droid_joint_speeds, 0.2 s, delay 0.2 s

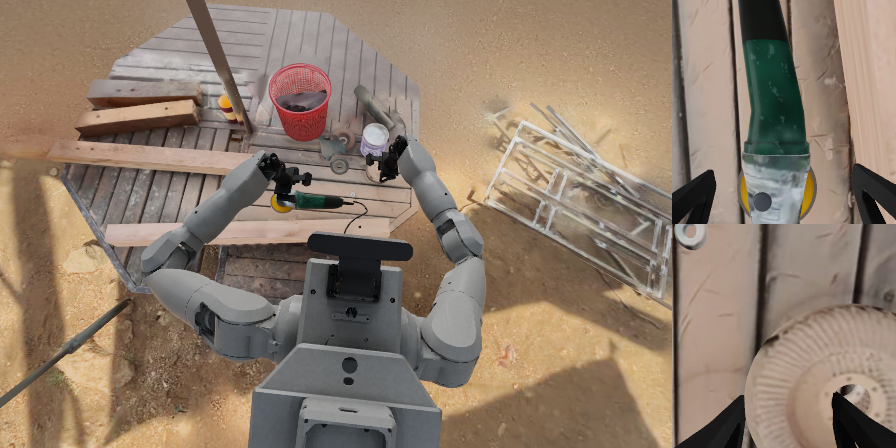R joints -47 -24 54 58 21 -17 81, 675 -109 45, -12 27 -95, 99 11 -10, 52. L joints 28 54 -41 -104 -9 31 78, 511 226 147, -1 -35 -94, -100 1 1, 84. Camera -2 31 1299, 33 2 -94, 11 -99 2

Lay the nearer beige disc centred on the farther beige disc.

[0.00, 0.03, 0.02, -0.07, 0.01, 0.03, -0.05, 0.62, 0.00, 0.00, 0.00, 0.00, 0.00, 0.00, 0.00, 0.06]
